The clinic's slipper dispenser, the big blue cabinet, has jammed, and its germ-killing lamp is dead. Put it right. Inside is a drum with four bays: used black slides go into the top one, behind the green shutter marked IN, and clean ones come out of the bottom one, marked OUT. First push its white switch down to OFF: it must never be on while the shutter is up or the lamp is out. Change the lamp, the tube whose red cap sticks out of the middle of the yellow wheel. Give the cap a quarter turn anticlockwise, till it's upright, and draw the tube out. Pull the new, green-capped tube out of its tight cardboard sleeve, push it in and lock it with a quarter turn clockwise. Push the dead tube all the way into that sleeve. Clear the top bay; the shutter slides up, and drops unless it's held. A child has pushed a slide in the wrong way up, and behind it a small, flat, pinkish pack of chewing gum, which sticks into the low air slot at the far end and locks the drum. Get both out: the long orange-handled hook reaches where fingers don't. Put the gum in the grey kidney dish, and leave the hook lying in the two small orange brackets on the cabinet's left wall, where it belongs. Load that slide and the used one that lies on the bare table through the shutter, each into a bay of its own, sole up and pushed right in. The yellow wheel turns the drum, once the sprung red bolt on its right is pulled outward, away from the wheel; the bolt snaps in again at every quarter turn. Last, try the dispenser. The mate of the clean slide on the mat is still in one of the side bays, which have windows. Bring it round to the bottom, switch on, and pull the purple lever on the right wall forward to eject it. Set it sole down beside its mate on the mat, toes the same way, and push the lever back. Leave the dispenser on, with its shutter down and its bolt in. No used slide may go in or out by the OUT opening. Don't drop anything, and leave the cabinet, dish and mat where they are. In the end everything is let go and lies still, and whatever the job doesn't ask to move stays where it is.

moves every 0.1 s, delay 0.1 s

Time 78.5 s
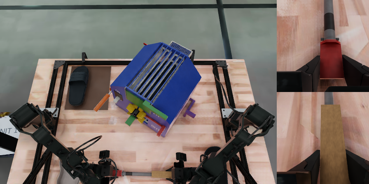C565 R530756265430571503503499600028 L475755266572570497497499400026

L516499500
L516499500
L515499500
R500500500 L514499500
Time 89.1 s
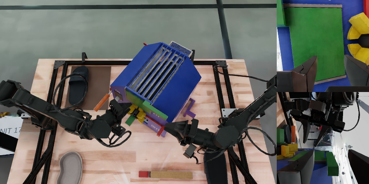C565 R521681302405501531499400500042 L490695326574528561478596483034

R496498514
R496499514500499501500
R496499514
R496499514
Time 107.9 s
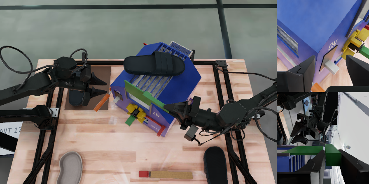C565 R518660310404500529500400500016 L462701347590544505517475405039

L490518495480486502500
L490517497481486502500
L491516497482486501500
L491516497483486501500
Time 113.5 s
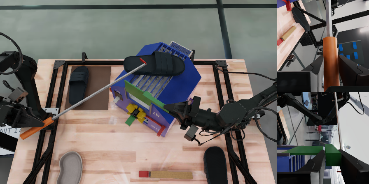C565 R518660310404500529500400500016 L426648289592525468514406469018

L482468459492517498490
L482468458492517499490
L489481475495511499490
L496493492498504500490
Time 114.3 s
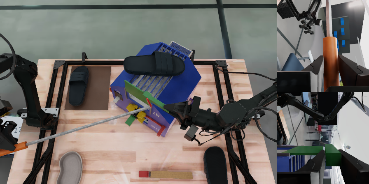C565 R518660310404500529500400500016 L419638273583519447506404474018

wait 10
L500508496502499500490
L501529486507497503490
L503556477513495507490
L506578479517492510490
L508593484521489511490
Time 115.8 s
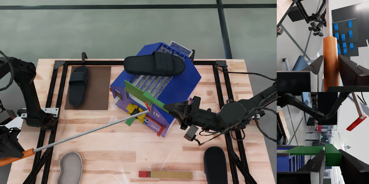C565 R518660310404500529500400500016 L420657267584533457516409461018

L510596497521486512490
L510586511519485511490
L507569516516487509490
L504541513510492505490
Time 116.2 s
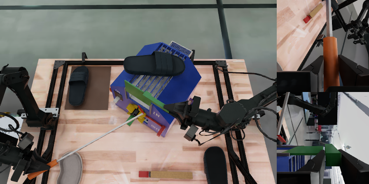C565 R518660310404500529500400500016 L424692269583554486538427443018

L501517506504497502490
L500503502
hold
hold
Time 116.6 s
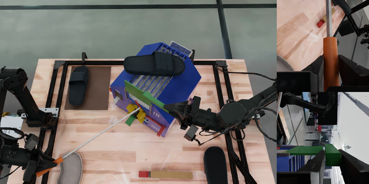C565 R518660310404500529500400500016 L424696271583556490540430442018

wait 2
L506501502500499500490
L511502504500498500490
L514502505501497500490
L514502506501497501490
L514502506
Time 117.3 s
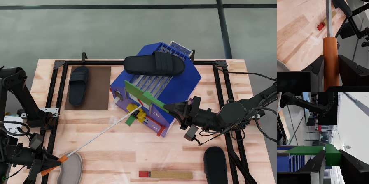C565 R518660310404500529500400500016 L429696273583556493543430443018

L513501505501498500490
L513501505501498500490
L513501506501497500490
L514502505
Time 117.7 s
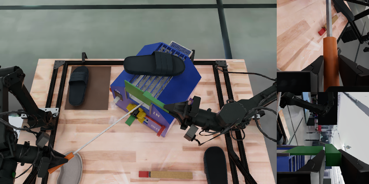C565 R518660310404500529500400500016 L435697275583556497545431443018

L513501505501498500490
L514501505500498501490
L514502506500497501490
L514502505
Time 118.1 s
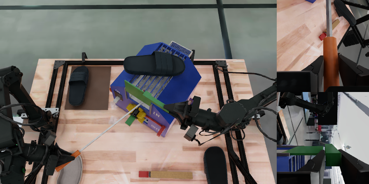C565 R518660310404500529500400500016 L440697277582557500548432445018

L513501505501498500490
L514501505501498500490
L513501505501497500490
L513501505
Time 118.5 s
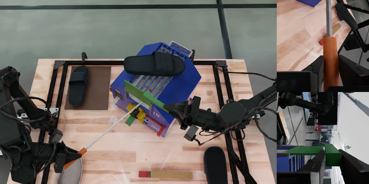C565 R518660310404500529500400500016 L446698279582557503549432445018

L513501505500498500490
L514500505500498500490
L514501505500498500490
L514501506500498500490
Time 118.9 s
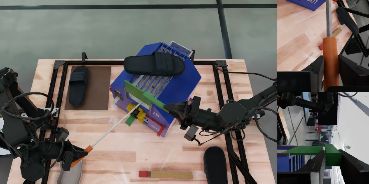C565 R518660310404500529500400500016 L451698281582557505551432447018

L514501505500498500490
L514501506500498500490
L513501505500498500490
L513501506500498500490
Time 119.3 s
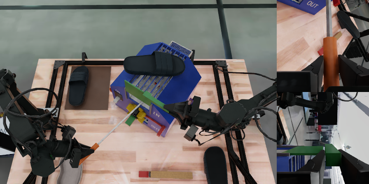C565 R518660310404500529500400500016 L457699284582557508553432449018

L513501506500498500490
L514500506500498500490
L514500506500498500490
L514500506
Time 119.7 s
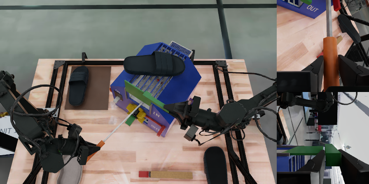C565 R518660310404500529500400500016 L462699286581557510554432450018

L514501506500498500490
L514500506
L513500505500498500490
L512500506
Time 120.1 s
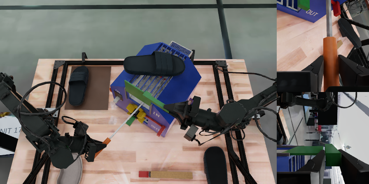C565 R518660310404500529500400500016 L467699289581557512556432452018

L512500507500498500490
L513501508
L513500508500498500490
L513500508
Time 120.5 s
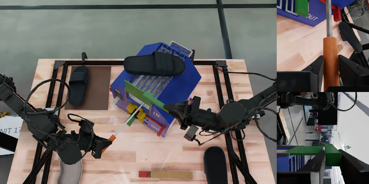C565 R518660310404500529500400500016 L472700292580558514557432453018

L513500508
L513500508500499500490
L512501507
L507499504499499500490
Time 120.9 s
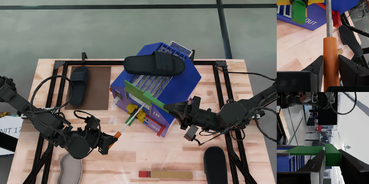C565 R518660310404500529500400500016 L477700295580558516558432454018

L506500504
L508500505500499500490
L509501506
L508499504500499499490
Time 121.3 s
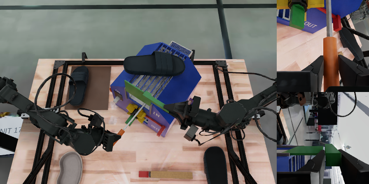C565 R518660310404500529500400500016 L480700297580558517559432455018

L507500504
L507499504
L506500504500499500490
L505500503
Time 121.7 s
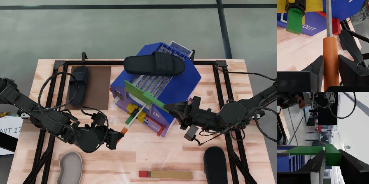C565 R518660310404500529500400500016 L483700298580558517559432456018

L505500503
L505500502
L504500502
L504500502
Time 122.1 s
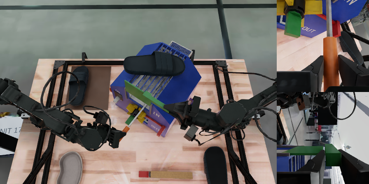C565 R518660310404500529500400500016 L484700300580558518559432456018

L505499502500499500490
L504500502
L504499502
L504500503
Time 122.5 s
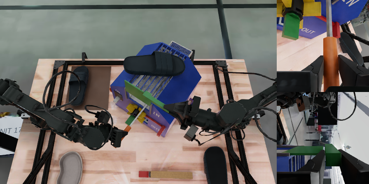C565 R518660310404500529500400500016 L486700300579558519560432457018

L505500503
L505500502
L504499501500499500490
L502500501
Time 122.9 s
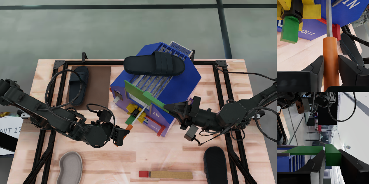C565 R518660310404500529500400500016 L488701302579558519560432457018

hold
hold
hold
hold
